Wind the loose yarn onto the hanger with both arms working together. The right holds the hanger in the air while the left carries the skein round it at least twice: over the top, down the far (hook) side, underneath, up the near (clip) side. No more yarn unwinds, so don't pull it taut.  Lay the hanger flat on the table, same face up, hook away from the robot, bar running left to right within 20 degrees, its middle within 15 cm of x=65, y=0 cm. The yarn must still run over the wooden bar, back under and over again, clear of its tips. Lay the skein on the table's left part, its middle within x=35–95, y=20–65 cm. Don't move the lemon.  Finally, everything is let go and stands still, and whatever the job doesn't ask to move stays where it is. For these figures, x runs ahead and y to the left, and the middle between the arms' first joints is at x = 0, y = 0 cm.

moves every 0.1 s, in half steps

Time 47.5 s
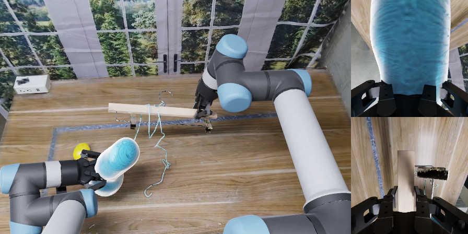C556 R517711399474597499508501400027 L452726356587541528473491596040

R491534505 L503482488
R490534501 L505482490
R490536501 L505478490
R488542499 L505472490
R490542501 L505472490
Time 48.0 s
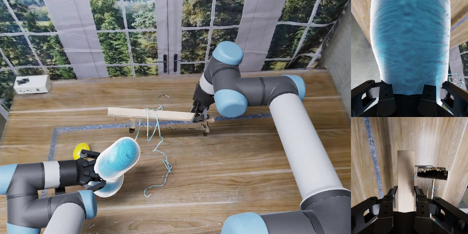C556 R515718399474597499508501400027 L453721353587541528473491596040

R488540499 L505474492
R490538499 L505476492
R490534499 L503478494
R494526499 L502484496
R492524499 L502484498
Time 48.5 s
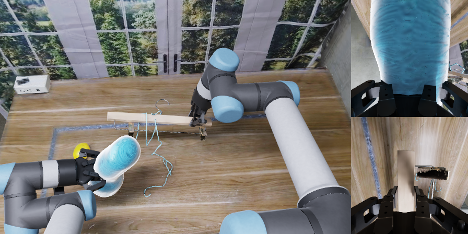C556 R513723399474597499508501400027 L454717352587541528473491596040

R492524499 L502484498
R492528499 L502482496
R494526499 L502482496
R494524497 L502484498
R492522497 L502484498
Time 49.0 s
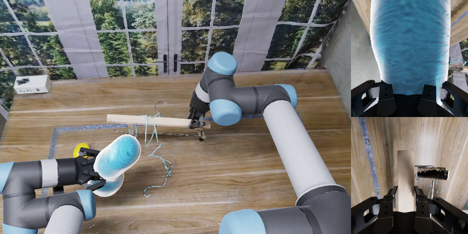C556 R513727399474597499508501400027 L455714351587541528473491596040

R492522497 L500486498
R494522499 L500486498
R496520500 L500488500
R496518500 L502488500
R494518497 L502488500
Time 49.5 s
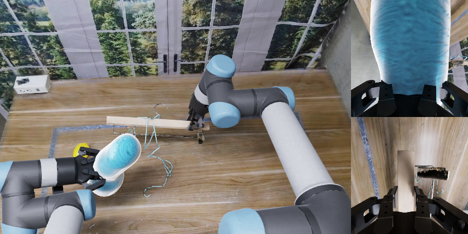C556 R512729399474597499508501400027 L455712351587541528473491596040

R494518497 L500490498
R494518499 L500490500
R496516500 L500490500
R496516500 L500490500
R496514500 L500492498
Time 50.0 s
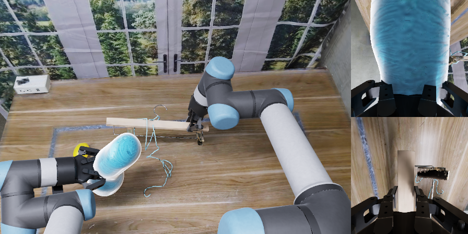C556 R511731398474597499508501400027 L455711351587541528473491596040

R496514500 L500492500
R496514500 L500492500
R496514498 L500492500
R496514500 L500490498
R496516498 L500490498
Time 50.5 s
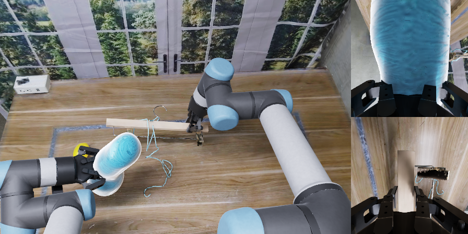C556 R511732398474597499508501400027 L455710350587541528473491596040

R494514499 L500490500
R494514499 L500492500
R496510500 L500494500
R498510500 L500494500
R498508500 L500496500
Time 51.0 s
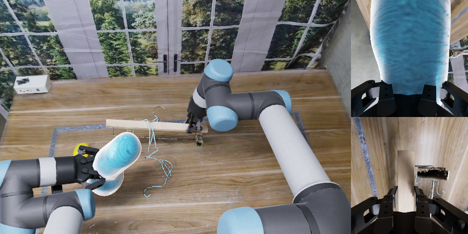C556 R511733398474597499508501400027 L455709350587541528473491596040

R498508500
R498506500
hold
hold
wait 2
R500512500 L496512500497500508490
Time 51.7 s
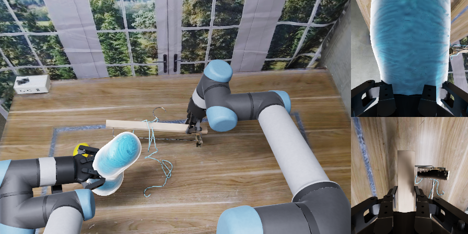C556 R511734398474597498508500400027 L455709350586542528473491596040

R500522498 L490522499496502516490
R500532496 L486530497496502520490
R500532496 L486530497496504520490
R500532496 L486532497496502520490
R500532498 L486532499496502522490
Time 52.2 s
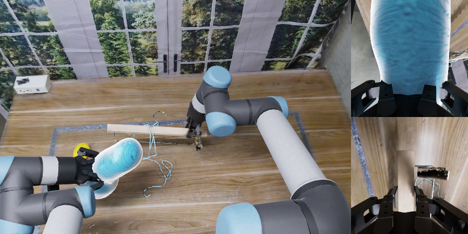C556 R511740398474597498508500400027 L452716350580555525476491597040

R500532496 L486532499496502522490
R500532496 L488530499494504520490
R498532496500500498490 L488530497494504520490
R498532498500500496490 L488530497496502520490
R500532498 L488532497496502522490
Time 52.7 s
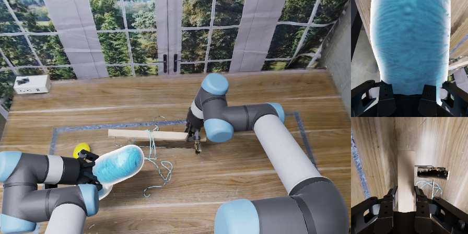C556 R510746397475597498508500400027 L450722349571567521479491597040

R500532496500500496490 L488532499496502520490
R500532496501500494490 L490534499494504520490
R500530498501500492490 L490532499496504520490
R502530498499500492490 L490534497494504522490
R500530498499500494490 L488534497496502522490
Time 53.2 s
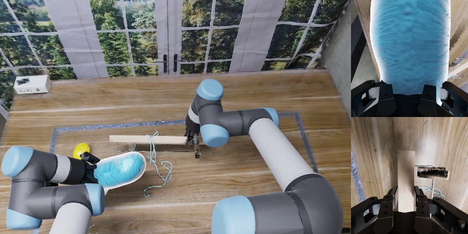C556 R510753397479598499508500400027 L447729349560578517483491598040

R500530496501500494490 L490534497494502522490
R500530498501500492490 L490534497496502520490
R500530498501500492490 L492534497494502520490
R500530498499500492490 L490536497494502520490
R500526498501500492490 L492536499494502522490
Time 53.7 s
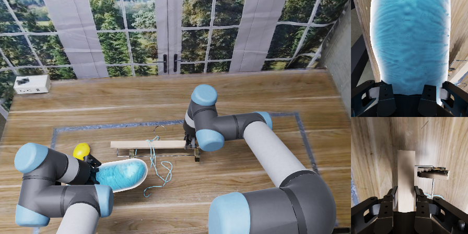C556 R510760396484599499508500400027 L445737348546588513485493599040

R500526498501502492490 L492538497494502520490
R500526500501502492490 L492538497494502520490
R500528498501500492490 L492538497494502520490
R502518498501500494490 L494526497497502514490
R502516500501500494490 L496528496495502514490
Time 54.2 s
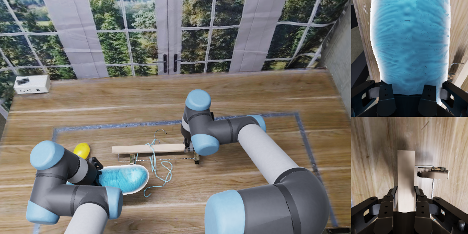C556 R510765396490599500507500400027 L443744348533594510488494599040

R502516500501500494490 L494530495494502516490
R500522500501500492490 L494538497494502520490
R500522500501500494490 L492538497494502520490
R500516500 L496528498495502514490
R500514500500500496490 L494528495495502514490
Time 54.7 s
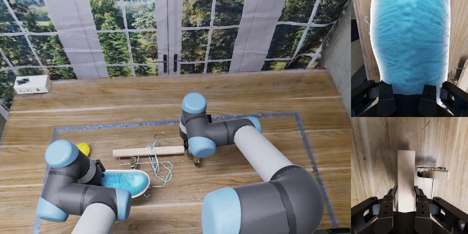C556 R510769396494600500507500400027 L442750348520598506490496599040

R500514500 L496530496494502516490
R500520500501500494490 L494538495494502520490
R500520500 L494538497494502520490
R500514498 L494528497497502514490
R502510500 L496528498497502510490
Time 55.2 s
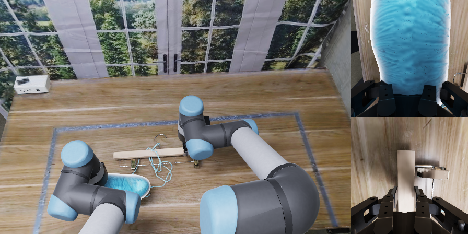C556 R510773396497600500507500400027 L441756348507600503492498600040

R502510500 L498528496497500508490
R500512500 L498532496497500508490
R500512498 L498528498497500508490
R500510498 L496526498497502508490
R502510498 L496524498497500508490
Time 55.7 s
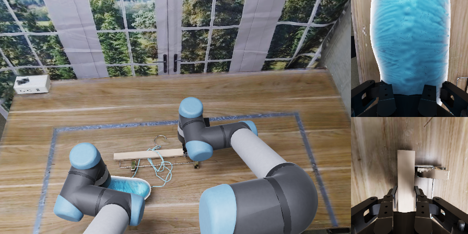C556 R509775396497600500507500400027 L441761348502600501493499600040

R502508500 L498518496
R502506500 L498518498
R502504500 L498518496
L498518498
R502502500 L498516496
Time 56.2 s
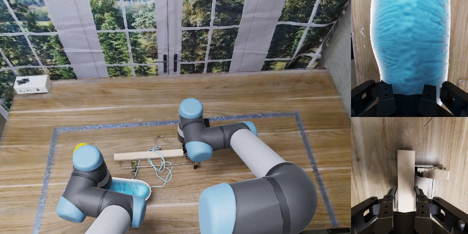C556 R509776396497600500507500400027 L441764348500600501493499600040

R500504500 L498516498
R500504500 L498516496
L498514498
L498512498
R500502500 L498512498
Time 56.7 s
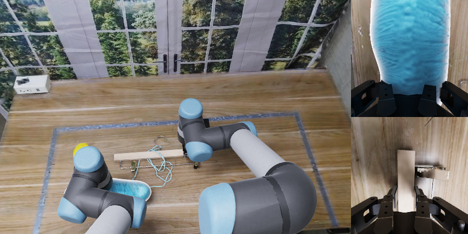C556 R509776396497600500507500400027 L441766348500600501493499600040

L498512496
R500502500 L498512496
R500502500 L498510498
L498510498
L498510498
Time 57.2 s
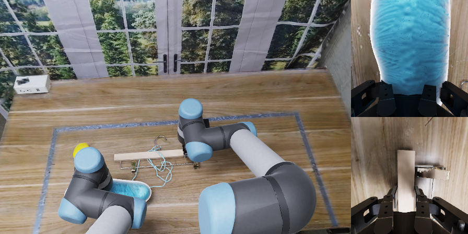C556 R509777396497600500507500400027 L441767348500600501493499600040

R500502498 L498512498
L498512498
L498512496
R500502500 L498510496
L498510496
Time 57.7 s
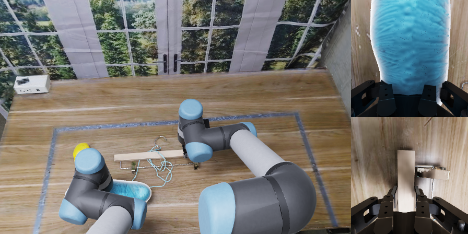C556 R509777396497600500507500400027 L441769348500600501493499600040

L498508498
L498508496
L498506496
L498506498
hold
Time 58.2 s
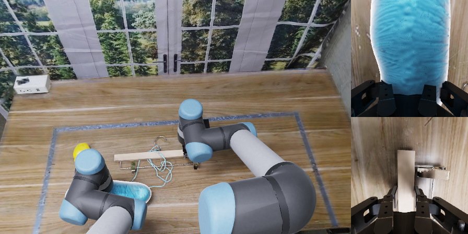C556 R509777396497600500507500400027 L440770347500600501493499600040

hold
R500500500500500498515 L500500500498500500530
R500500500500500498515 L500500500498500500530
R500500500500500498515 L500500500500500500530
R500500500500500500508 L500500500500500500524
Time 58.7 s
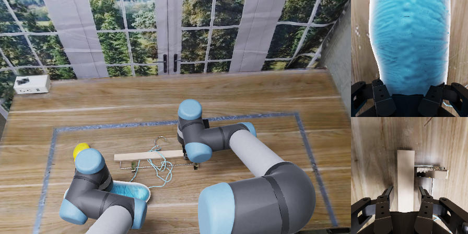C556 R509777396498600500507500400042 L440770347500600500493500600065

L500500500500500500511
hold
hold
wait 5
R500480502 L500480500
R502460502 L500460498
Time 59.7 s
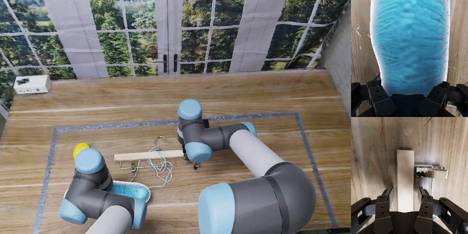C556 R509776396498600500507500400042 L440768347500600500493500600070

R502418502500500500540 L500418500500500500515
R504388500500500500540 L500392500500500500515
R502362502502500500540 L500368502502500500515
R502358502502500500528 L500366502
R502356504502500500515 L500362502
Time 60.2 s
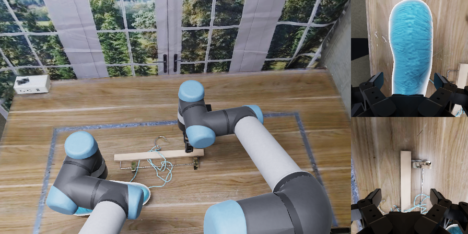C556 R510751396498600499507499400083 L440743347500600500493500600085

R502356504 L502362502
R500374502 L502380502
R500390502 L502396502
R500436500 L500442502
R502466502 L500472502
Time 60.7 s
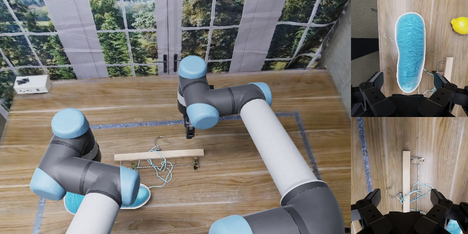C556 R510730396498600499507499400085 L440721347500600500493500600085

R502490500
R500490500
R500490500
R500492500
R500494500
R500496500
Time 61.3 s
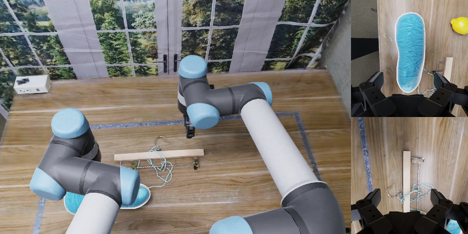C556 R510729396498600500507500400085 L440721347500600500493500600085

hold
hold
hold
hold
hold
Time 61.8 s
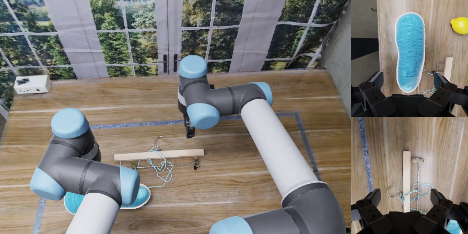C556 R510728396498600500507500400085 L440721347500600500493500600085

hold
hold
hold
hold
hold
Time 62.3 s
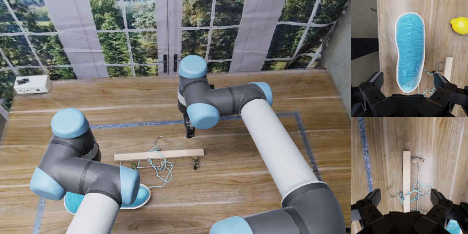C556 R510728396498600500507500400085 L440721347500600500493500600085

hold
hold
hold
hold
hold
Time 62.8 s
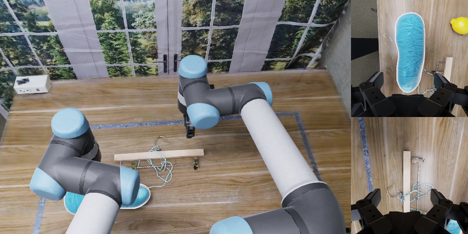C556 R510728396498600500507500400085 L440721347500600500493500600085

done
